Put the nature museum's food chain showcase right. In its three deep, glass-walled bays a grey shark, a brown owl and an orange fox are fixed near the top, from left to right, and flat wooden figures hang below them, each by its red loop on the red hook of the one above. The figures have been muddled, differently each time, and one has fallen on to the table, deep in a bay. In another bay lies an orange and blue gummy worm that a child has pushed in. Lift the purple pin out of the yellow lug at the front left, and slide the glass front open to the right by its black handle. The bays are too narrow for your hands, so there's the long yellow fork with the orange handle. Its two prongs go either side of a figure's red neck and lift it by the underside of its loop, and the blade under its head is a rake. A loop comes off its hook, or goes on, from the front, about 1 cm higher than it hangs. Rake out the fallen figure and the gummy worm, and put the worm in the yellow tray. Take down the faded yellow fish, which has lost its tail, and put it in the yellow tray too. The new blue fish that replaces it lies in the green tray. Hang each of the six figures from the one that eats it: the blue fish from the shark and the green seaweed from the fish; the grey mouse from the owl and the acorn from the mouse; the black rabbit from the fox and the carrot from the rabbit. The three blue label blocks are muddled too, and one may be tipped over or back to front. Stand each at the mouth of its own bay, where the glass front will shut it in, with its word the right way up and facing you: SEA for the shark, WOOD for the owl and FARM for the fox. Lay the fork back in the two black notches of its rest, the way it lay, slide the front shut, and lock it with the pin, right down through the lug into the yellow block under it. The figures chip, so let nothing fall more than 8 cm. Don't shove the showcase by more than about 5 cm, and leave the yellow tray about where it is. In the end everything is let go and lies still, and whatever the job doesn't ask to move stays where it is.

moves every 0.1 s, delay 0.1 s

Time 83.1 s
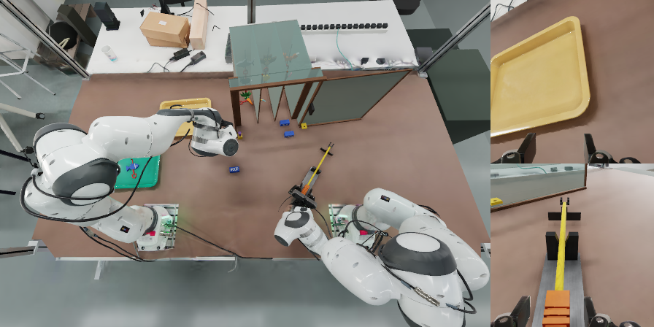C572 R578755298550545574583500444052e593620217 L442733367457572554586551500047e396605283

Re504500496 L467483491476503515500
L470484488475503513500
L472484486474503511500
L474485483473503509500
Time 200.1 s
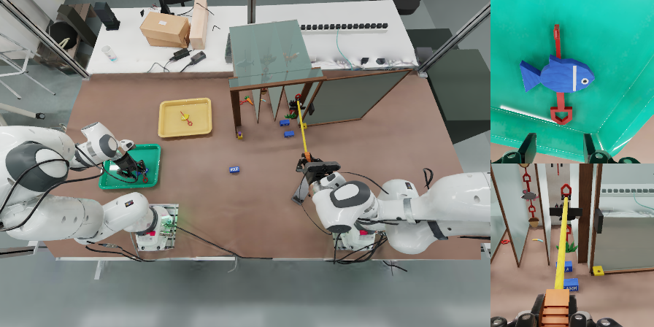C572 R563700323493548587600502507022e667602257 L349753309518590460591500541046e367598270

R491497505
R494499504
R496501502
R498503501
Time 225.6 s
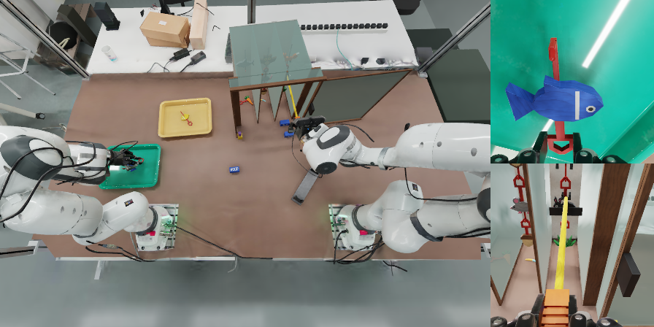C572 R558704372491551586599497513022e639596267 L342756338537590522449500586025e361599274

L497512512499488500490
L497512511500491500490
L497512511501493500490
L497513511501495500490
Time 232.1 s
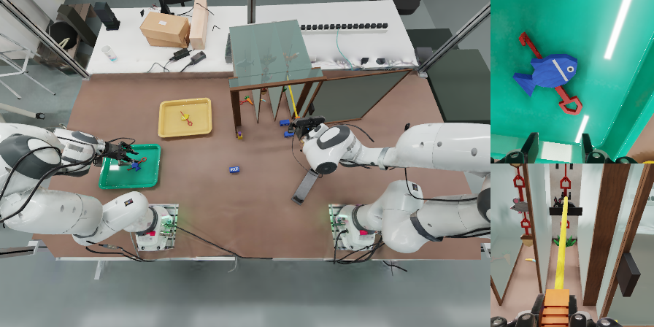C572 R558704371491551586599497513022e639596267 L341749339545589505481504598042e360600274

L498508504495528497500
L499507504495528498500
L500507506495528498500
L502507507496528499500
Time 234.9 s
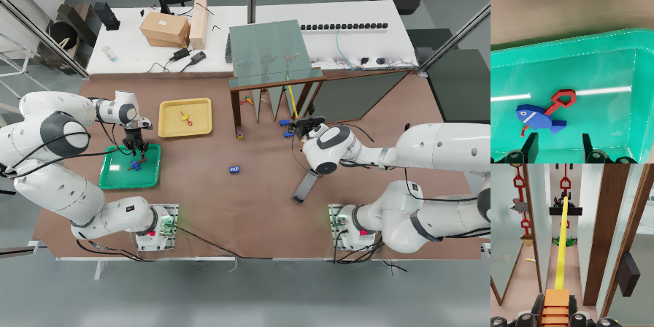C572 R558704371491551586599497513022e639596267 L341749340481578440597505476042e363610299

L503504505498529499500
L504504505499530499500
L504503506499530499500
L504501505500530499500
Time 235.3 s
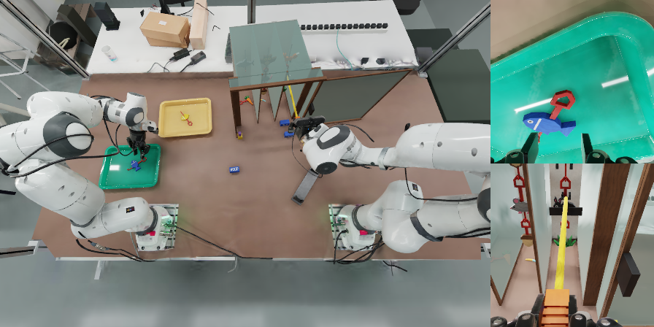C572 R558704371491551586599497513022e639596267 L341751340467576444587501451042e365610299

L505498505500530499500
L505497505500530499500
L505496504501522499500
L505496504502514499500
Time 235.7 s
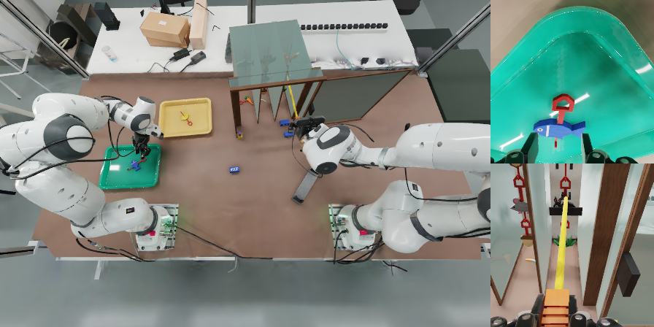C572 R558704371491551586599497513022e639596267 L341751341456576451573499432042e367609298

L504496504502509500500
L503497505503506500500
L503498505503505501500
L503499505503505501500
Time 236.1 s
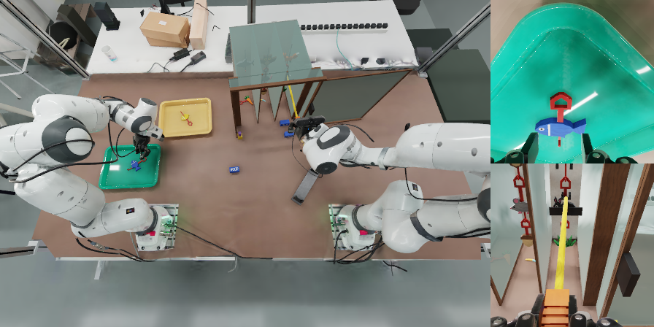C572 R558704371491551586599497513022e639596267 L341751341454576454569498428042e368608296

L504498503502504501500
L504498502502503501500
L503498501
hold
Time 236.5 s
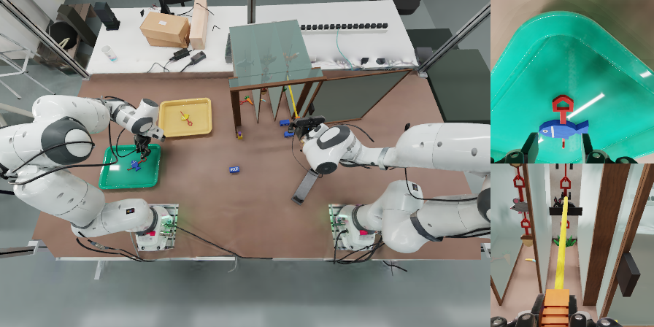C572 R558704371491551586599497513022e639596267 L342751342452577457566499425042e369607295

hold
hold
L499502501
L499502501
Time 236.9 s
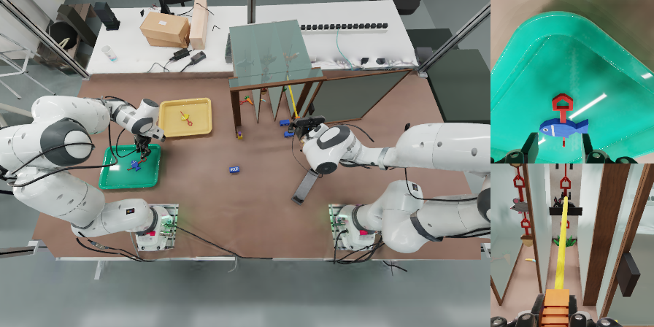C572 R558704371491551586599497513022e639596267 L342750342451577458565500424042e369607294

L499502501
L499502500
L499502500
L499502500
L499502500
L499502500
L499502500
L499502500
L499502500
L499502501
L499502501
L500504500
L500506500
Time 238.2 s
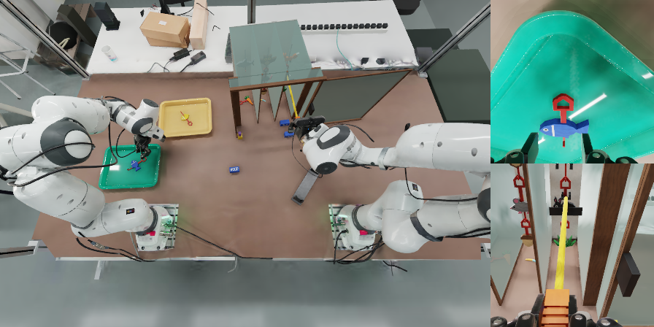C572 R558704371491551586599497513022e639596267 L342750342451577458566500425042e369607294

L500511500
L499515499
L499519498499501500500
L499520498
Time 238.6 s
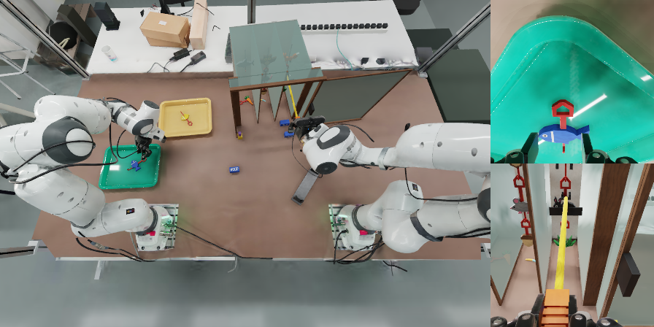C572 R558704371491551586599497513022e639596267 L342753342451577458565500424042e368608296

L500518498
L500515499
L499511501500501500500
L499509502
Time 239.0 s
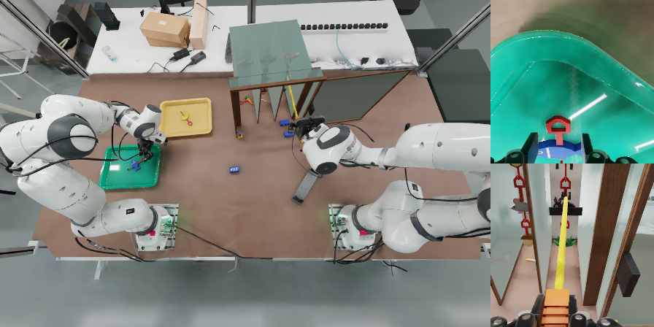C572 R558704371491551586599497513022e639596267 L341759340451576458565499424042e367610300

L499506502
L499506501
L498506500
L498505500
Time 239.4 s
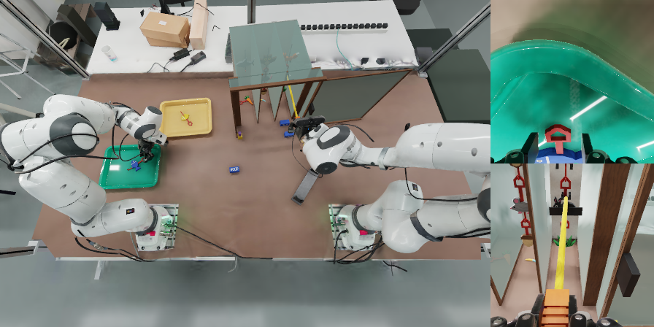C572 R558704371491551586599497513022e639596267 L341762340451577458564500423042e367611301

L499503501
hold
hold
L500499502
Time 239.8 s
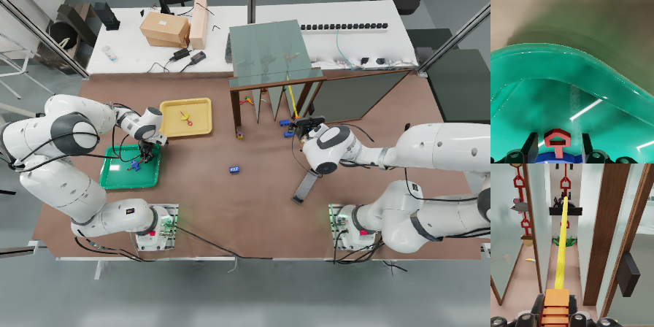C572 R558704371491551586599497513022e639596267 L341763340451577458564500423042e367612302

L500499502
L500499502
L500499502
L500499502
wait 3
L500500500500500500460
L500500500500500500460
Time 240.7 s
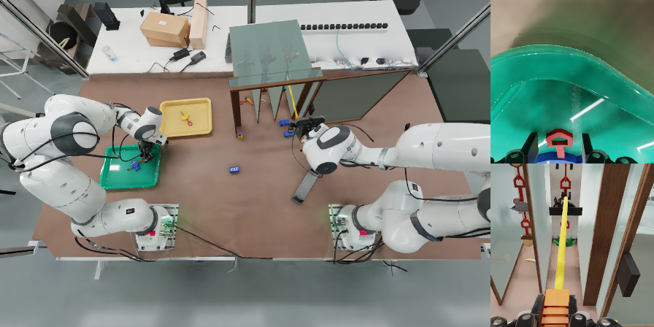C572 R558704371491551586599497513022e639596267 L341762340451577459564500423041e367612302

L500500500500500500460
L500500500500500500475
L500500500500500500475
L500500500500500500475
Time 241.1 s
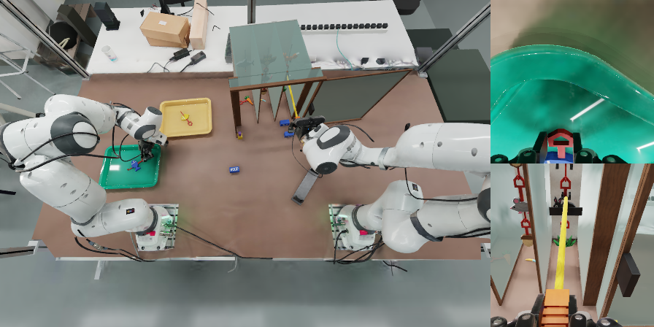C572 R558704371490551586599497513022e639596267 L341762340451577459564500423025e367612302

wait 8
R500500498499500500490 L500495500
R501500496 L500489500
R502499492499500501490 L501474501
R503499489498500502490 L503460501
R502499491 L503461499
R502499491 L509454500
R502499491499500502490 L514450500
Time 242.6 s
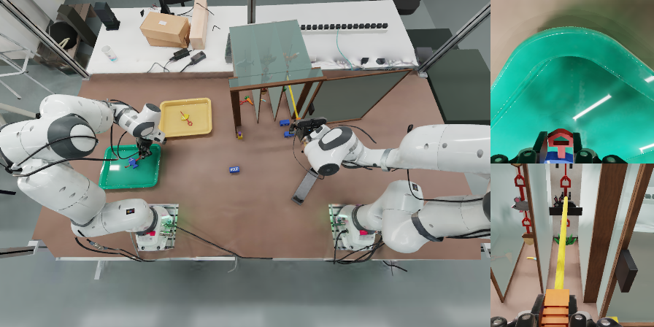C572 R559704369489551585599498513022e642596266 L340756343449577460564502423025e368609298

R502499490 L517446500497499498490
R502499492 L516455499498500498490
R503501487 L517455502499500498490
R504502483 L520456504500499499490
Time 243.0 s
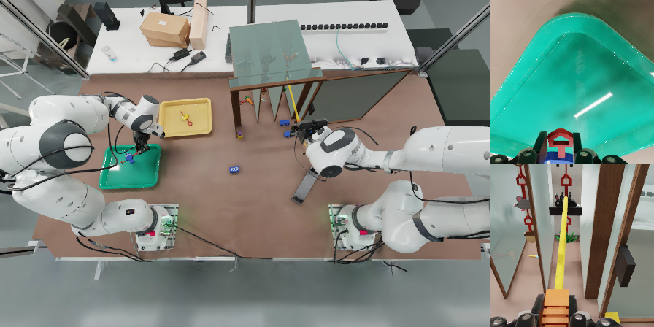C572 R559704367488552585599499514022e644596265 L342744346449576461564503423025e371605292

R505503481 L520458504
R506504475502502501490 L525464510505498502490
R507505470502503502490 L530470514509498505490
R506505464502504502490 L536480518514497509490
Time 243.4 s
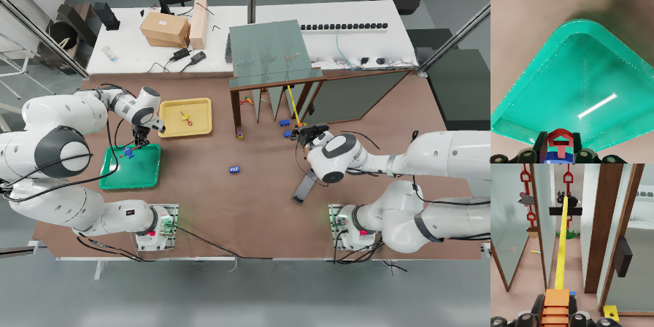C572 R561705361488551585599498516022e648597263 L348733352446577466563510423025e374603287

R505504460501505503490 L538486520517496511490
R502503458500506503490 L538490523520497512490
R500501457500507503490 L537492524521497512490
R500500468499506503490 L526495518516498508490
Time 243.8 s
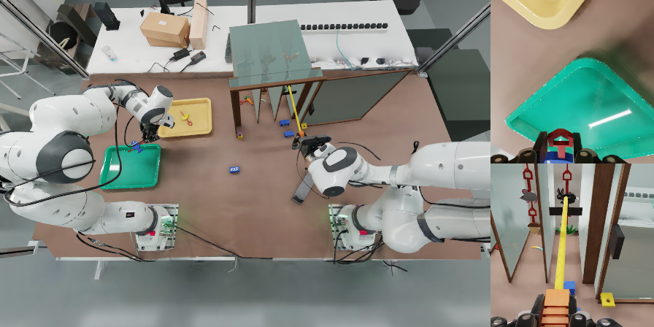C572 R561706351489549587599498514022e651597261 L358731358439576477564529429025e377602285

R501501466499505502490 L528497519516498506490
R503501462498505502490 L530499521518498505490
R503501466498505502490 L525500518515499504490
R504500460499504502490e516504490 L529501517515499503490
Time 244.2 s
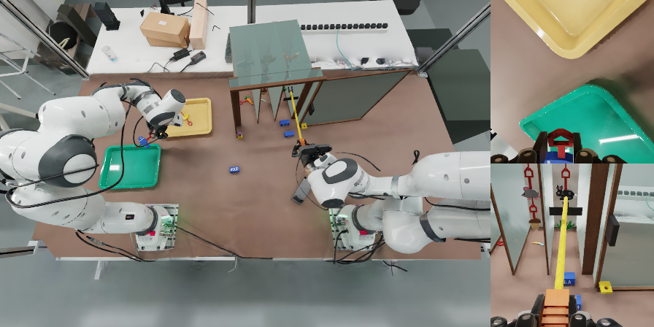C572 R561706342491548587599498512022e654598259 L367730364434575490562547437025e380602285

R507500456499503502490 L532501518515499502490
R508500455499503502490 L532501518515499501490
R506502452498503502490 L537501518517499501490
R503503450498503502490 L540501518518498500490
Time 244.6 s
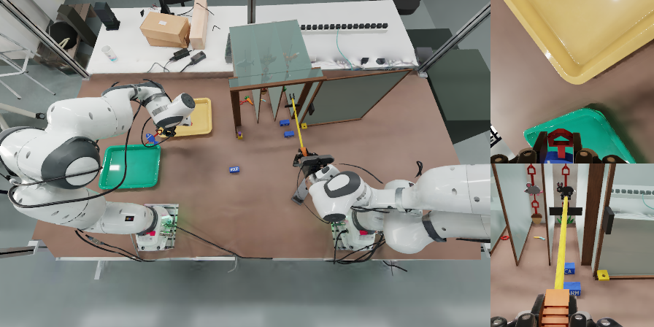C572 R562706330491548587599498511022e658599256 L377730369432574502562558447025e382603286

R500503455498502502490 L537501515516499499490
R489508460 L537501513516499498490
R479513464498502502490 L536500513516499497490
R471518465498502501490 L537500513516499497490
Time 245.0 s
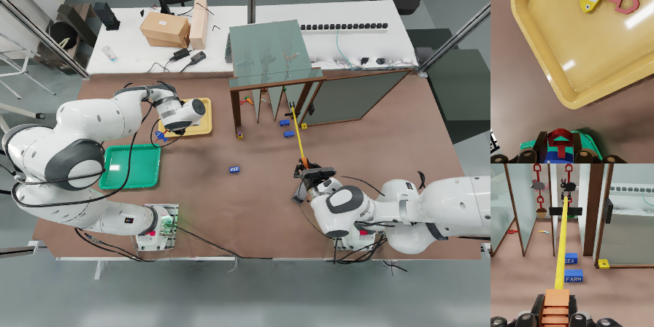C572 R561706317489548587599500513022e659599256 L390730374433573516563567460025e385604286

R474518474498503500490 L527500509511499498490
R468522474498504499490 L528500508511499497490
R463525473498504499490 L531500508512499496490
R458528469498504499490 L536499509514499495490
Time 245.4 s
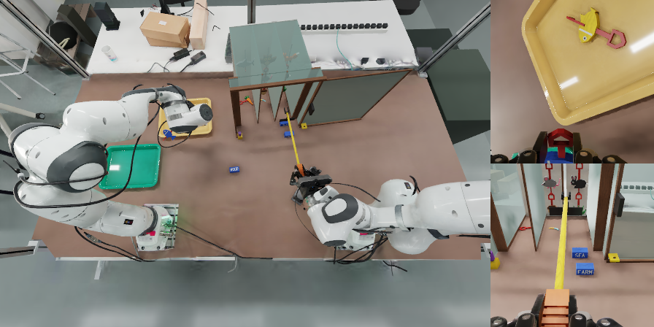C572 R555708311487548587599501515022e654598256 L398730376435572524565569469025e387604286

R465526473498504499490 L529499507511499496490
R464528471498504498490 L532498506511499495490
R463529470498504498490 L534498506512499494490
R460530467498504499490 L539498506513499493490
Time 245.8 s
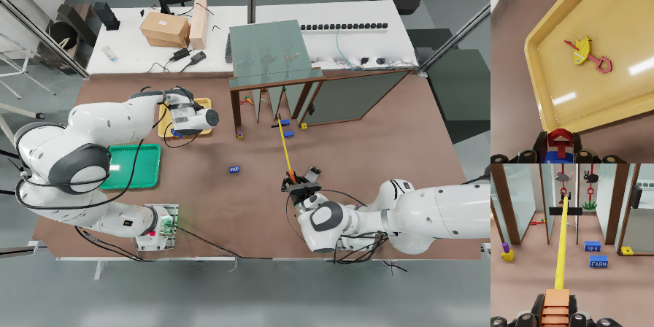C572 R546712305485548587599501516022e640596256 L407729378438571533569569479025e389604286

R468527472498504499490 L531498504510499495490
R468529471498504499490 L532498503510499494490
R467530470498505499490 L535498503511499493490
R464531466498505499490 L539497503513499491490
